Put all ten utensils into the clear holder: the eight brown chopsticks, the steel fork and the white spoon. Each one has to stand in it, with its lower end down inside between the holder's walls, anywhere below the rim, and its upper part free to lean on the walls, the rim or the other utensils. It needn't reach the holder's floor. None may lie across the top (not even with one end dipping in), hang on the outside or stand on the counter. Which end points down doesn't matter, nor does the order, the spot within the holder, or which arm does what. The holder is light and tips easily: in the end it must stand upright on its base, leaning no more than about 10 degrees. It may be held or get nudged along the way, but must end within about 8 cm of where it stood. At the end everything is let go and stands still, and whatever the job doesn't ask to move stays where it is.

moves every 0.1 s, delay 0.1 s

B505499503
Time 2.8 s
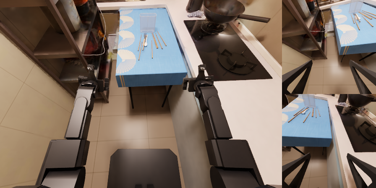C560 R575629351509551585599484499099e579608233 L438629350492552585599514501099e432607232

B510499502
B515498502
B519498503
B520497503
B520497503
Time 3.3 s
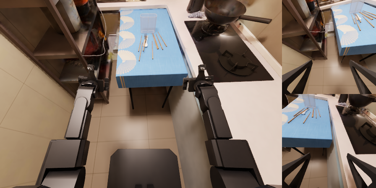C560 R574629351509551585599484499099e579608233 L438629351492552585599514501099e432607233

B520497502
B520497502
B520497502
B521497502
B521497502
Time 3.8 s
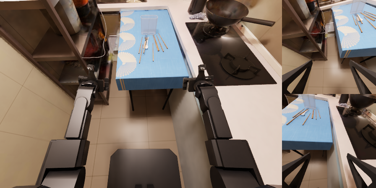C560 R575626352510551585599484499099e580604233 L438626352492552585599514501099e432604233

B521497503
B520498503
B520498503
B520498502
B520497502
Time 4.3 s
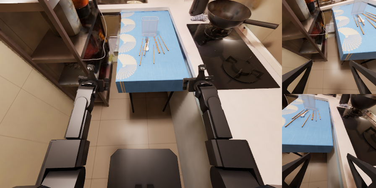C560 R575631348509551585599484499099e580610230 L438631348491552585599514502099e433609229

B520497502
B520497503
B520497502
B520497503
B520497502
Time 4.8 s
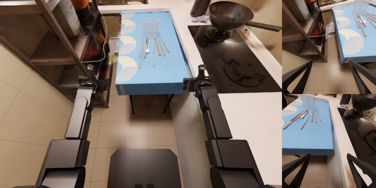C559 R575624354510551585599484498099e579602236 L438624354492552585599514501099e432602236

B521497502
B521497503
B521497503
B521497502
B520497502
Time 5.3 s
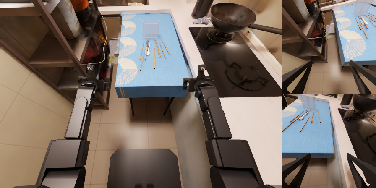C560 R575629351509551585599484499099e580607232 L438629350492552585599514501099e433607232

B520497502
B520497502
B520497503
B520497503
B520497502
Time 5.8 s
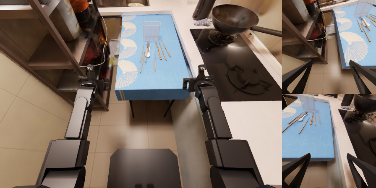C559 R571626353509551585599484499099e576605235 L434627353492552585599514501099e428604235

B520497502
B520497502
B520497502
B520497503
B520497503
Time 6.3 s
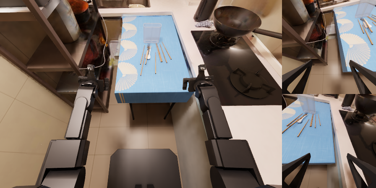C560 R575629352510551585599484498099e579608234 L438629352492552585599514501099e432607234

B521498503
B521498502
B521498502
B520497502
B520497502
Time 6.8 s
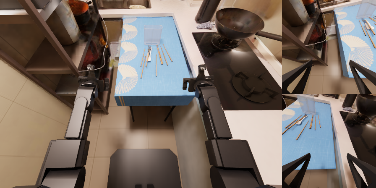C560 R576631347510551585599484498099e581610229 L439632348492552585599514501099e433609229

B520497503
B520497502
B520497502
B520497502
B520497503
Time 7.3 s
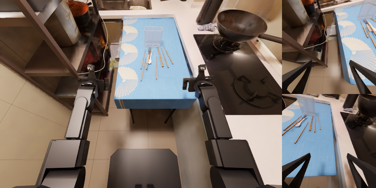C560 R578629353509551585599484499099e584607235 L441629352491552585599514502099e437607234

B520497503
B521497503
B521497503
B521497502
B520497502
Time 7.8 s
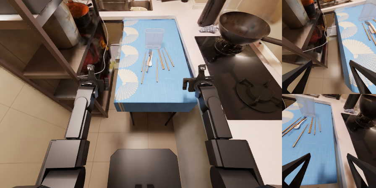C559 R578623352510551585599484498099e582602234 L441624353492552585599514501099e435601234

B520497502
B520497502
B520497502
B520497502
B520497503
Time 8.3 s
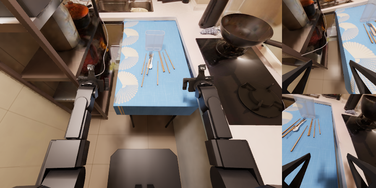C560 R575628351509551585599484499099e579606233 L438628351492552585599514501099e432606232

B520497503
B520497502
B520497502
B521497502
B521497502
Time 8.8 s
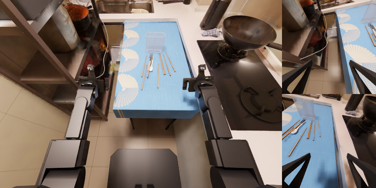C560 R576628352510551585599484498099e580606234 L439628352492552585599514501099e433606234

B521498503
B520498503
B520498503
B520497502
B520497502
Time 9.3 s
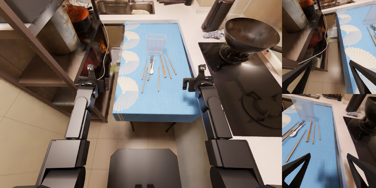C560 R575624353509551585599484499099e579602234 L438624353492552585599514501099e432602234

B520497502
B520497502
B520497502
B520497503
B520497503
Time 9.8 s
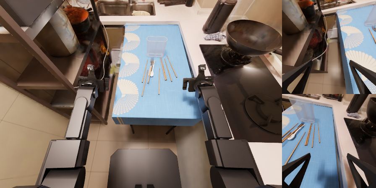C560 R572626350508551585599484500099e579605232 L435626348490552585599514503099e431604230

B520497503
B520497502
B520497502
B521497502
B521497502
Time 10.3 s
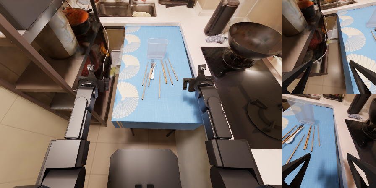C560 R574627352510551585599484499099e578605234 L437627353492552585599514501099e431605234

B521497503
B520497503
B520497502
B520497502
B520498502
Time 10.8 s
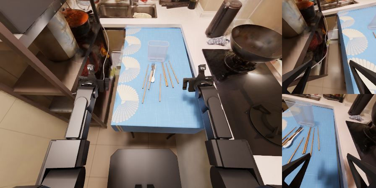C560 R576629350510551585599484498099e580607232 L439629350492552585599514501099e433607232

B520498503
B520498503
B520497502
B520497502
B520497502
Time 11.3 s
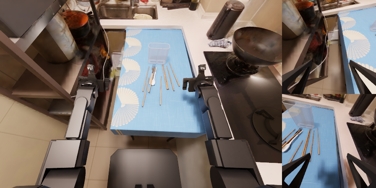C560 R576628350509551585599484499099e581607232 L439629350491552585599514501099e433606231

B520497502
B520497503
B520497503
B521498503
B521498502
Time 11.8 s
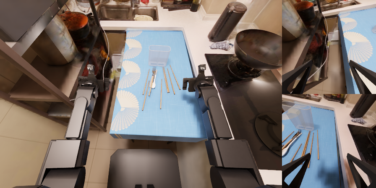C559 R576626353509551585599484499099e581604234 L439626351491552585599514502099e434603233

B521498502
B521498502
B520498502
B520498503
B520498503
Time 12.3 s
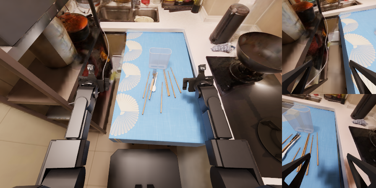C560 R573627353509551585599484499099e578605234 L436627352491552585599514502099e431605234

B520498502
B520498502
B515498502
B510499501
B506499501
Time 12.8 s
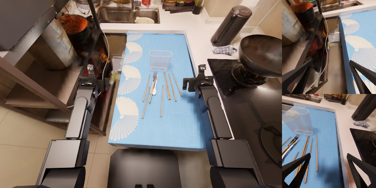C560 R577627354509551585599484499099e582605235 L440627353491552585599514502099e435605234

hold
hold
hold
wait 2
R495497506493499501460
R491495512487498502460
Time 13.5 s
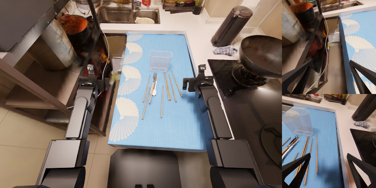C561 R575629347510554584599484499093e579606232 L438628348492552585599514501099e432606230

R486486527484496502460
R482486535480496503463
R481492540476496504479
R479497542474495505493
R479503541475495504500
